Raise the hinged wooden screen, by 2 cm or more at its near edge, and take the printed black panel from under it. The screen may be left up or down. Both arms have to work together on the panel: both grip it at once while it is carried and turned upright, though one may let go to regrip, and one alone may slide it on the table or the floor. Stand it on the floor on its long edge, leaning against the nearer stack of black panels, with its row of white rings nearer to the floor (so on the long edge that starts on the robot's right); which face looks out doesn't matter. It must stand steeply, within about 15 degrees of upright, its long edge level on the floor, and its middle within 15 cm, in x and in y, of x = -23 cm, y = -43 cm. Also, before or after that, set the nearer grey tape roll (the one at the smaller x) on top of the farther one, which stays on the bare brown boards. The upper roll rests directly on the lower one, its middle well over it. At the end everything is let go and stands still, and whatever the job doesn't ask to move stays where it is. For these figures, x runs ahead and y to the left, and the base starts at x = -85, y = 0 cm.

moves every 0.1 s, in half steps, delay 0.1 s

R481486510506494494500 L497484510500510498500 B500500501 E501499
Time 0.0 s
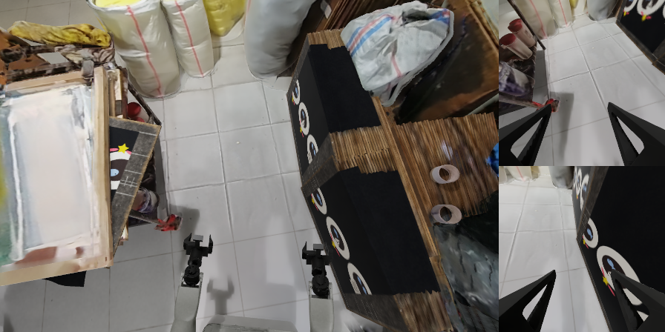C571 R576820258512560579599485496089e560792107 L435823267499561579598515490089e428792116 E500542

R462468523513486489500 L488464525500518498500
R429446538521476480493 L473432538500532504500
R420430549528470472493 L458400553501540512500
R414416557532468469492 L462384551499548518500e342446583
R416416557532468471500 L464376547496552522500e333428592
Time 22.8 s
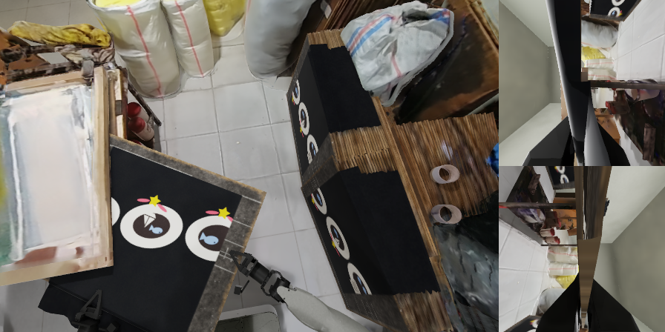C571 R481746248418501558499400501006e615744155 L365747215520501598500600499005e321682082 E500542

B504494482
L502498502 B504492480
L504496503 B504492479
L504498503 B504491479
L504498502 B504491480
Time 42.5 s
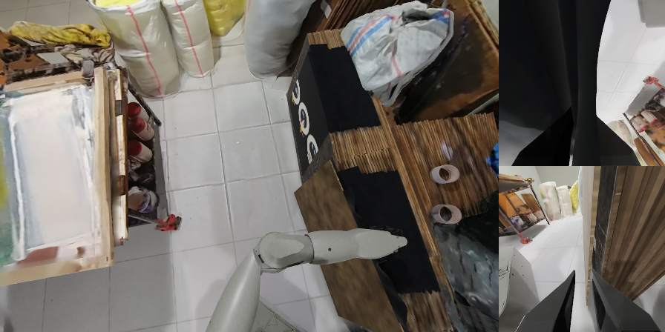C571 R637843151470524592595519526026e605758034 L614788264482597513405486472015e518719246 E500542

R523420491494510512500e512448455 L489506498
R528426495489512515500e514450464 L491502501
R537416504485522525500 L487502499
R538394510484522530500 L484496499
R558392513482522527500 L488488501
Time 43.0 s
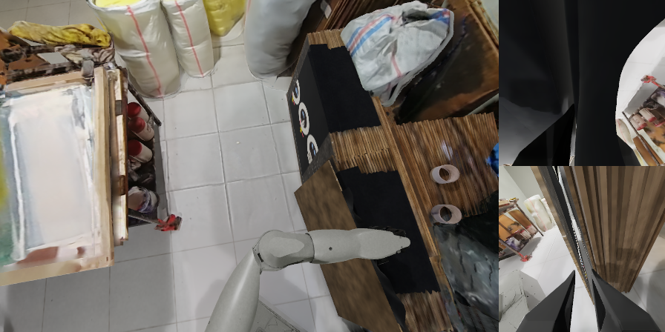C571 R649818152483529594592540504026e609745024 L614781264481597513405485472015e517714248 E500542

R562398525483520524505 L490470502
R557402529484518526505e517478496 L490456502e489462515
R561410535483516524505e516496509 L490448502e490452517
R570410541486516522500 L491442508
R571418550488510518500 L495460506
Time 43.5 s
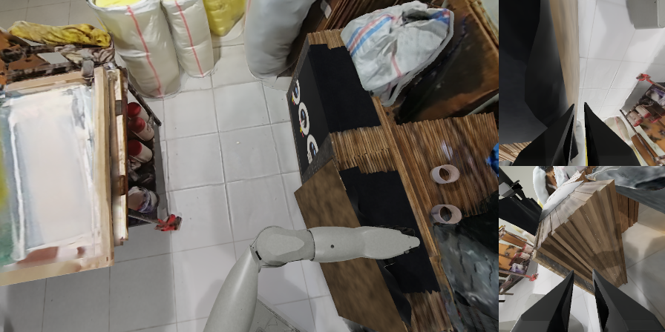C571 R666795158492539592581556483031e616737022 L613767264481597513405485472015e516706250 E500542

R580414556489508512500 L492482503
R560434541494504502500e540496533 L490510500
R551450538496502498500e536498534 L488528501e495492503
R535472527496502501500 L490534502e495492503
R556462542490502502500 L492528506
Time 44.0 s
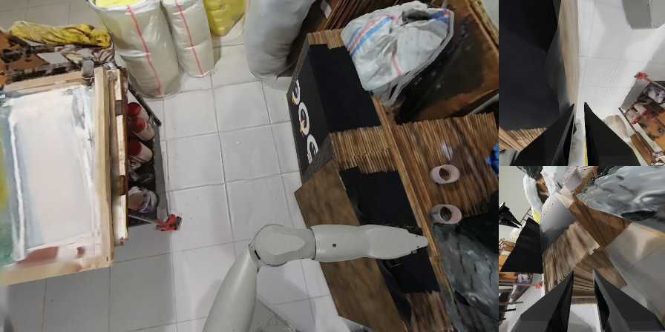C571 R679780169493545589575561475031e626735031 L613759263480597512405484472015e516700252 E500542

R579436557491500497500 L498520504
R595418573490498490500e582460577 L495526503
R597416576490496485505e581460582 L493526500
R599420580489496481505e579464589 L493522500
R603416585486494473500e576466596 L497510502
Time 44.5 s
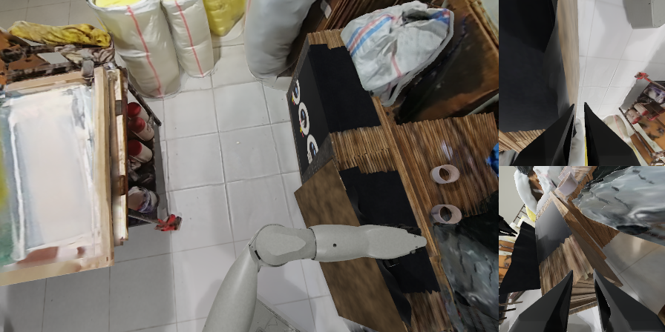C571 R689775177493550586576559472034e635732039 L613761264481597513405485472015e516699252 E500542

R610404592482494464500e579468606
R617386599476492448500e580462612
R623368607472492435500e582458621 Le499488503
R619352605467494421500e581446614 Le499486503
R615336603463496409500e579438611 L501494502
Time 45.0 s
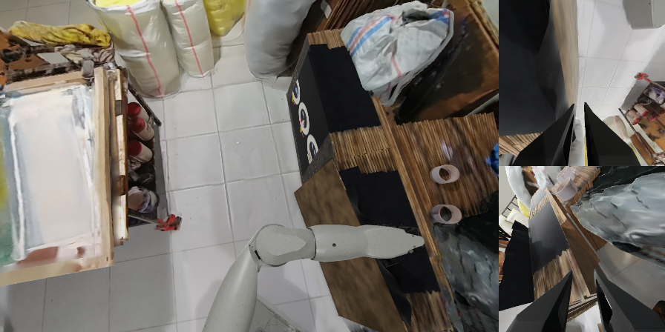C571 R696769185495555583582549472035e642731048 L612763264480597512405484472015e515699252 E500542

R604332593462498407500e576432598 L502496499
R597330584464500406500e570426587
R588342570469500417500e560432575
R577358558474502428500e551440562
R566374546479502439500e543448551
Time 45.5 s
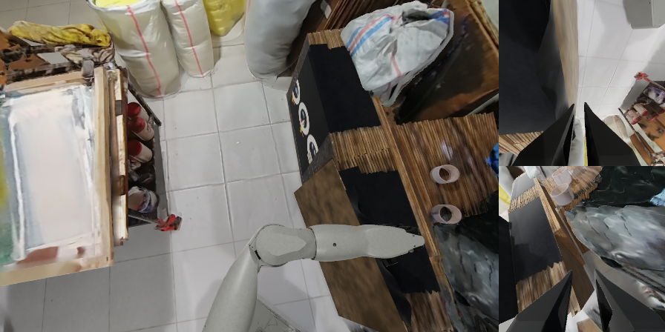C571 R703761193507564577592526470035e647727056 L612762264480597513405484472015e515698252 E500542

R554392536485502450500e532456539
R542414525488502462500e524464527
R530434516495502475500e517474517
R517458507499500488500
R507482500
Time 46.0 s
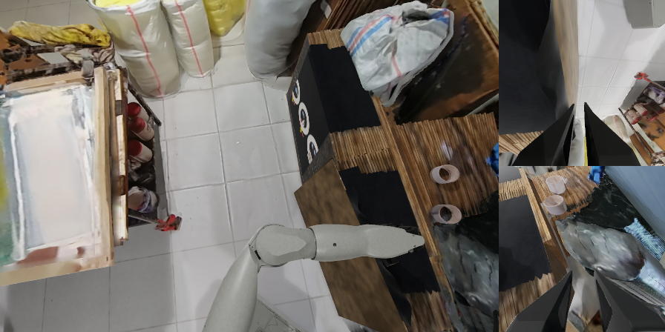C571 R710747199523566572595502469035e652722062 L612762264480597513405485472015e515698252 E500542

hold
R501506497
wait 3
B504501505
B508503511
B511505516
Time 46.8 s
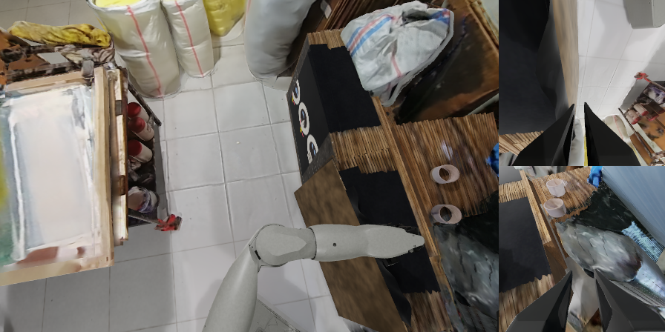C571 R711745199523566572595501469035e653721063 L612762264480597513405485472015e515698253 E500542

B514506518
B516506519
B516506519
B517506518
B517506518
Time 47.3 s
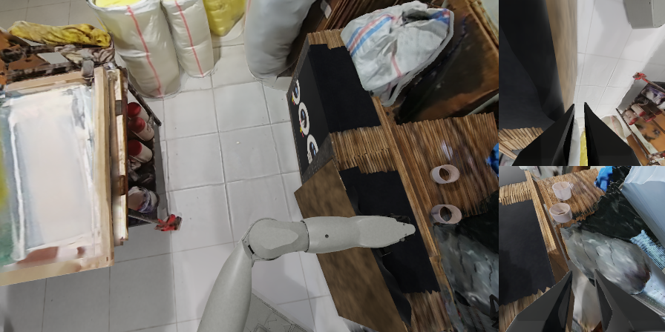C571 R708745214520566573596500473035e656721074 L606762274480597512407485467015e509698257 E500542

B517506518
B516506518
B516506519
B516506519
B516506519
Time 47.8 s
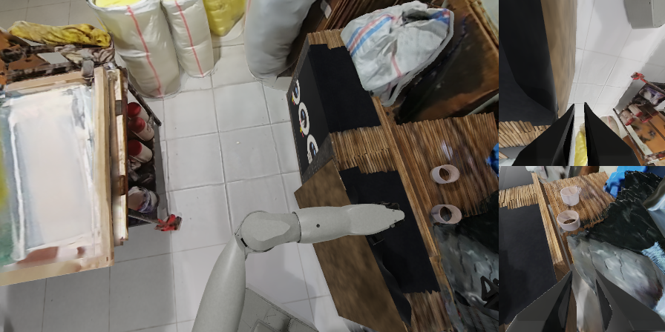C571 R705745227517566574597500478035e659721086 L600762282479597511408485463015e505698262 E500542

B516506518
B517506518
B517506518
B517506518
B516506519
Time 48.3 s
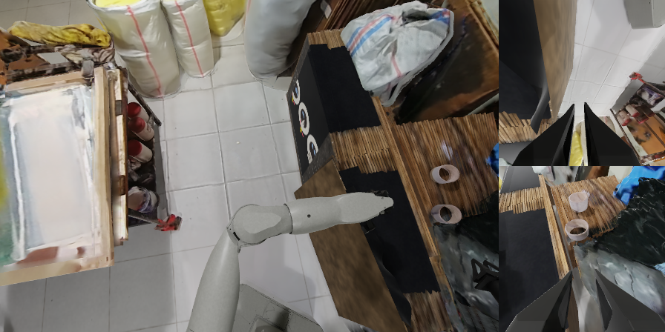C571 R700745241513566574598500482035e662721098 L593762292479597510410485459015e499698266 E500542

B516507519
B516507519
B516507518
B516507518
B516507518
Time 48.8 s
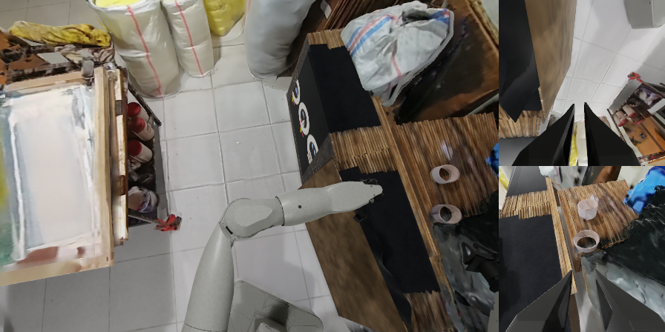C571 R696745256509566575599500487035e664721111 L586762301478597509412485454015e493698271 E500542

B516508518
B516508518
B515509518
B515509519
B515509519
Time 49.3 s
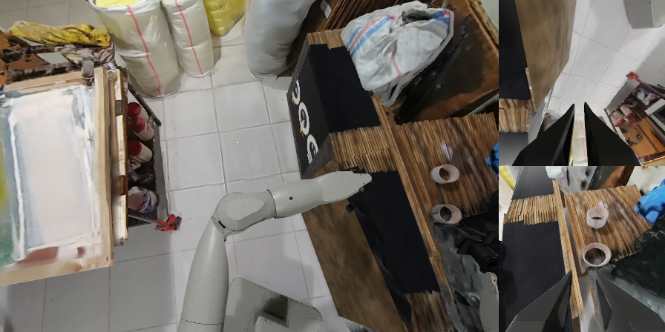C571 R690745270506566575600500492035e666721123 L579762310478597508415485450015e487698275 E500542

B515508519
B516508518
B516508518
B516509518
B516509518
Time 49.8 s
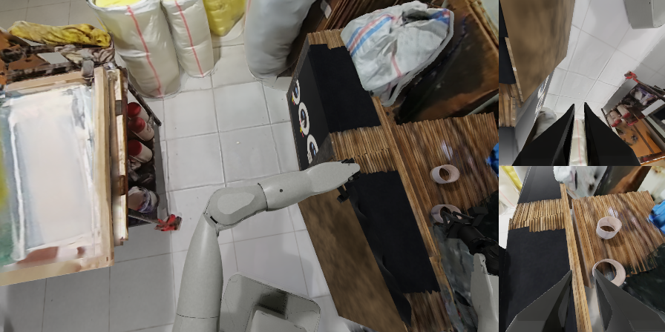C571 R684745284502566575600500497035e667721136 L570762318478597507417485446015e481698279 E500542

B515509518
B515509519
B511507513
B508505507
B504503503
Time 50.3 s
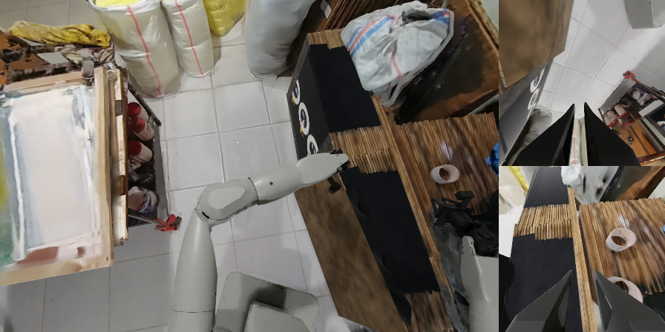C571 R677745296499566575600500502035e667721148 L562762325477597505420485442015e475698282 E500542

hold
hold
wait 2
R511504493496496493500
R519508487493490488500
R535514476483482482500
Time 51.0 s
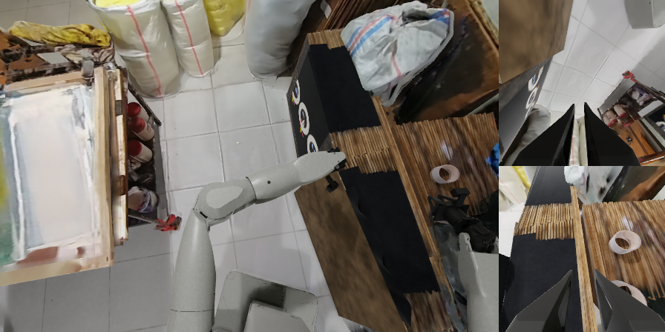C571 R675748297497568574600498506035e667720150 L561762326477597505420485442015e473698283 E500542

R552508472477478477500
R559496472477478477500
R552494472478480481500e511458511
R551496468477480485500e509462510
R553504459476476486500
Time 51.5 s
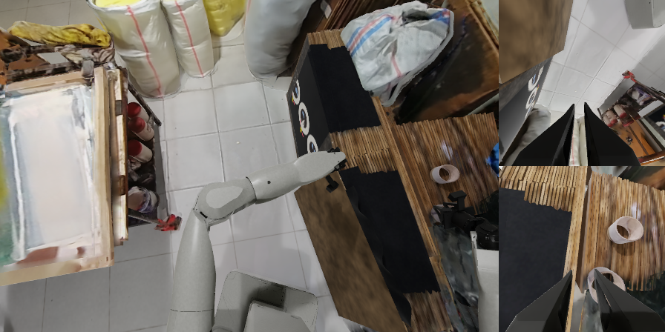C571 R684755289495582557595487527035e669713152 L561762326477597505420485442015e473698283 E500542

R557496464482480486500
R549490474489488490500
R526488489497494495500
R510494497
R501494502
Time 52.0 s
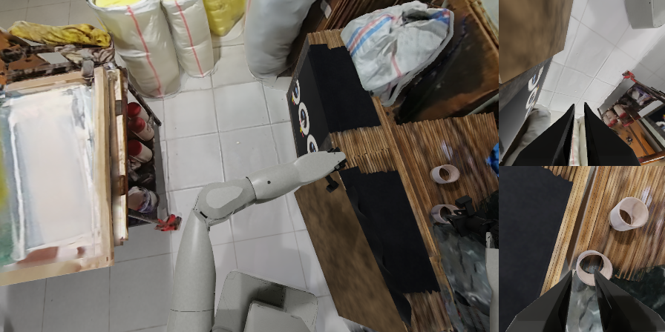C571 R694756282495589545590484541035e670709153 L561762326477597505420485442015e473698283 E500542

R499498502
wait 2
R498514499
R497528497
R494550493499500502500
R495568491
R499568496
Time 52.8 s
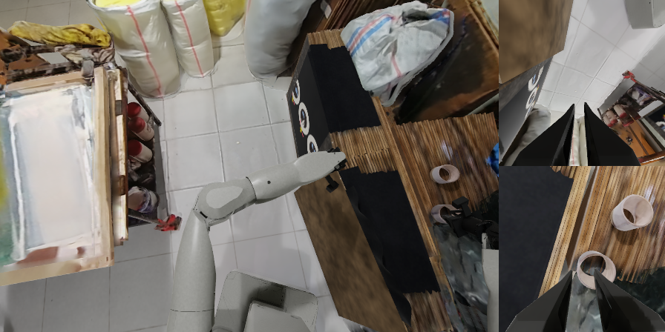C571 R693761282496589546590483541035e670710152 L561762326477597505420485442015e473698283 E500542

R501560502
R500542506
R500530506
R501516504501500502464
R502506501501500502464
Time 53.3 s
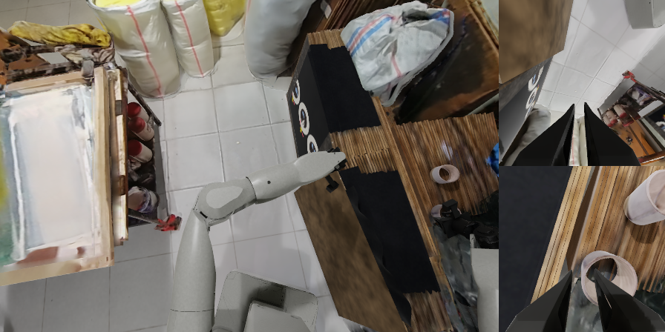C571 R693772282495589545590484542029e669714153 L561762326477597505420485442015e473698283 E500542

R500502500499500502478
R500502500498500501491
R501500502500500500491
R500502500500500500491
hold
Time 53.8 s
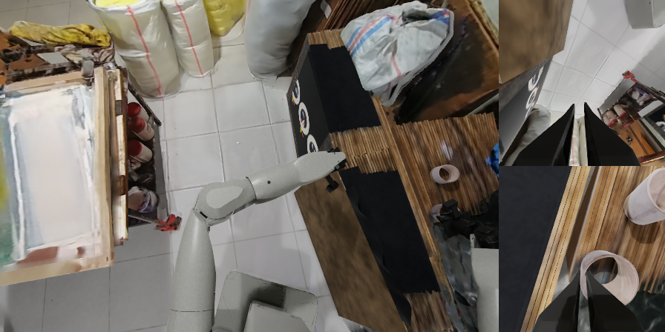C571 R694772282494589545590485542010e669714154 L561762326477597505420485442015e473698283 E500542

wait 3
R498486501
R498470501
R502444499
R503422503
R511410518
R517412533
R517436556
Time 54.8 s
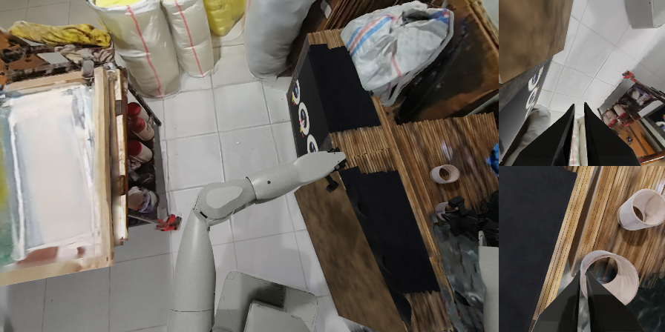C571 R693761283493590544590486542010e669712156 L561762326477597505420485442015e473698283 E500542

R513460573
R504478567
R498484554
R500486529
R507486511
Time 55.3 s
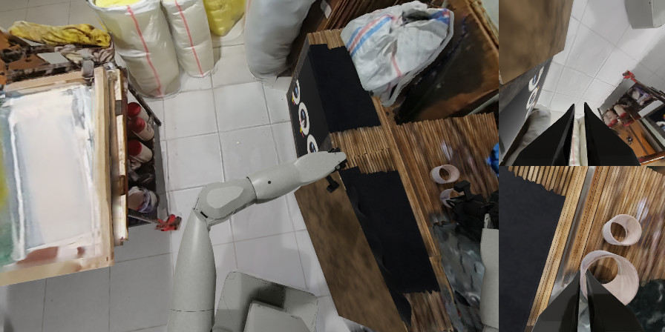C571 R695755296493590544590486542010e667714168 L561762326477597505420485442015e474698283 E500542

R508488500
R510492497
R510492497
R510490497
R508492498
R506494498
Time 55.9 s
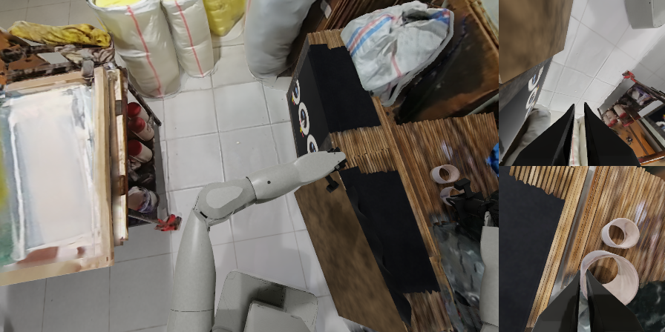C571 R695754297493589544590486542010e667714170 L561762326477597505420485442015e473698283 E500542

hold
hold
hold
R503500518
R507500533
R508498562
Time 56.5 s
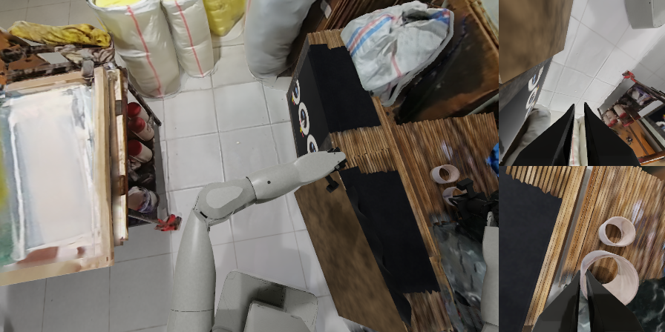C571 R698753298495589544590485541010e666713172 L561762326477597505420485442015e474698283 E500542

R502498584
R499496598
R500494598
R500496591
R502500584502498501491
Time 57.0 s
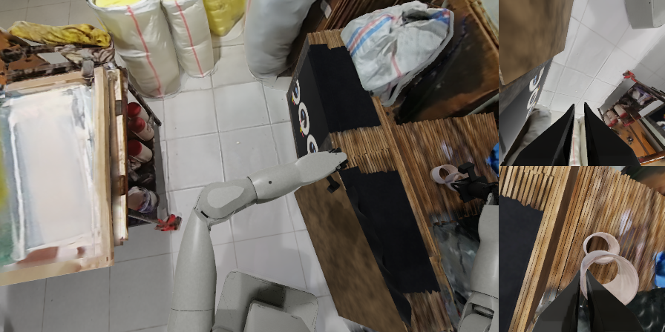C571 R704754314496590544590484541010e660714192 L562762326477597505420485442015e474698283 E500542

R496512553
R490522524
R491522506
R499522498
R498514499
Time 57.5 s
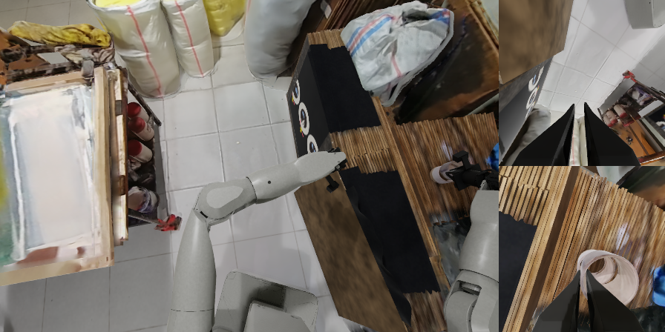C571 R703756324495589545589484542009e653713205 L561762326477597505420485442015e474698283 E500542

R494508502
R496506499
R494504502
R496504501
R494504502
R496502499
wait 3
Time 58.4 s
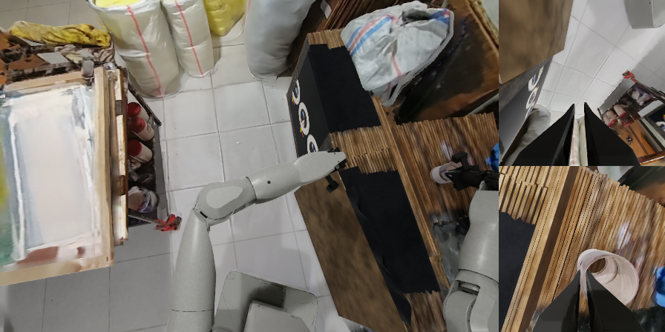C571 R702758324494589545589484542009e653713205 L561762326477597505420485442015e473698283 E500542

hold
R500500500500500500527
R500500500500500500527
R500500500500500500522
hold
hold
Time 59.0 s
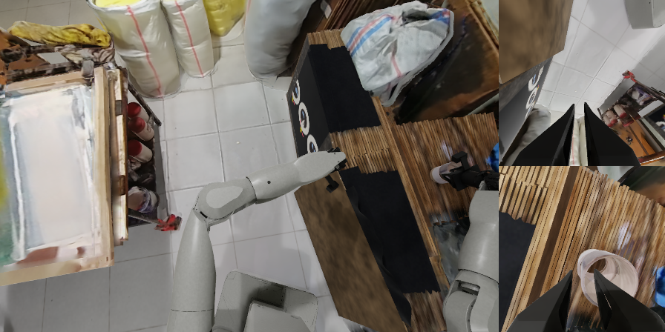C571 R702758324494589545589484542035e653713205 L561762326477597505420485442015e473698283 E500542

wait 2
R500486500
R500474500
R500454500
R504434499
R499420480
R492414461
